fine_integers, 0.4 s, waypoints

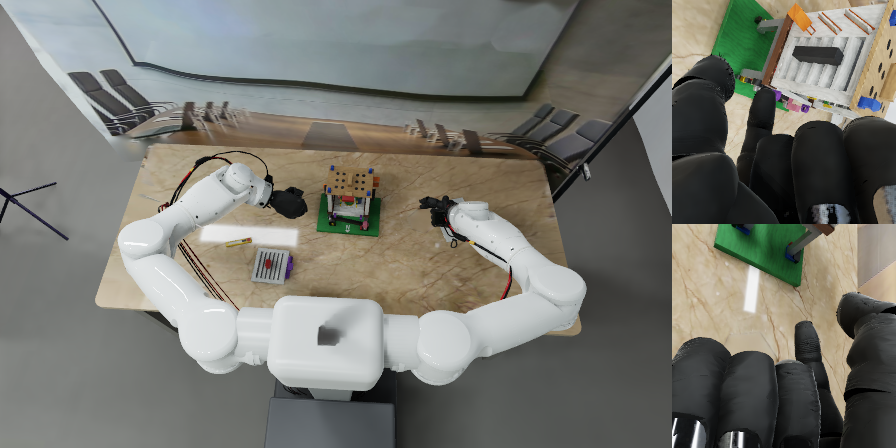R 524 -271 168, 68 73 -11, -13 26 96, 27, tips 7 -128 188, 10 -164 189, -3 -130 114, 11 -124 105, 25 -126 96. L 501 136 185, 53 -5 -85, -22 -97 -8, 24, tips -14 140 200, -13 162 187, -25 138 99, -4 131 97, 12 130 94. Camera -166 -34 1308, 47 3 -88, 5 -100 -1
52360,-27126,16846,4588,18922,15226,2690,704,-12798,18782,978,-16442,18876,-336,-13031,11407,1111,-12391,10525,2499,-12647,9646,50081,13551,18500,-29802,3724,-8564,2429,-1433,13978,20010,-1339,16202,18741,-2465,13817,9879,-382,13050,9736,1170,12957,9368

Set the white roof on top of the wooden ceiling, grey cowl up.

52515,-32061,13497,1773,21306,10938,2936,761,-12828,18746,1006,-16388,18848,-337,-13031,11406,1110,-12392,10523,2490,-12650,9636,50002,13913,18053,-29786,3692,-8468,2698,-1431,13979,20009,-1333,16190,18736,-2466,13818,9879,-383,13050,9736,1169,12957,9367
